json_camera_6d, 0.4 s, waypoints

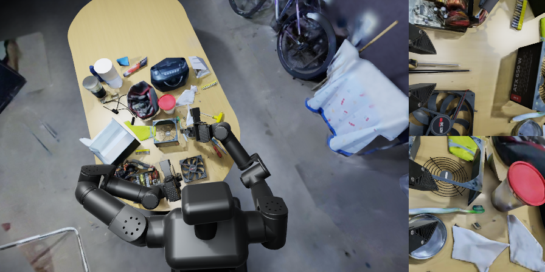R -105 -41 1239, -45 -9 89, 88 -21 43, 47. L -172 226 1142, -11 -4 99, 95 -30 9, 45. Camera 1251, -1 -32 -95
{"right": {"position": [-0.105, -0.041, 1.239], "rotation": [-0.152, -0.973, -0.174, 0.878, -0.214, 0.428], "gripper": 0.047}, "left": {"position": [-0.172, 0.226, 1.142], "rotation": [-0.295, -0.953, -0.072, 0.949, -0.301, 0.094], "gripper": 0.045}}

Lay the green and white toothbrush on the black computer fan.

{"right": {"position": [-0.115, -0.056, 1.271], "rotation": [-0.207, -0.957, -0.201, 0.871, -0.274, 0.408], "gripper": 0.024}, "left": {"position": [-0.171, 0.225, 1.142], "rotation": [-0.294, -0.953, -0.071, 0.950, -0.299, 0.091], "gripper": 0.045}}
